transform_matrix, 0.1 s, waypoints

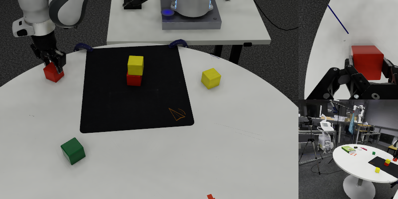R 367 -547 36, -2 1 -100, 51 86 0, 50. Camera 1248 -213 810, -68 1 -73, 2 100 0
matrix: -0.859 0.512 -0.022 0.367 0.512 0.859 0.013 -0.547 0.025 0.000 -1.000 0.036; gripper: 0.050

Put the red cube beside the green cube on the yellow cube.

matrix: -0.869 0.495 -0.006 0.370 0.495 0.869 0.002 -0.551 0.006 -0.001 -1.000 0.043; gripper: 0.010
